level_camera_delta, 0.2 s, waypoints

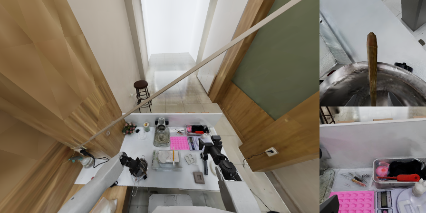R 300 621 287, -1 38 92, 100 3 0, 89. L -174 860 155, 57 80 -18, -59 24 -77, 28. Base. Camera 978, -3 70 71, 100 4 0

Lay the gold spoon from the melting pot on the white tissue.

R500500500 L504505499500500500472 B500500500
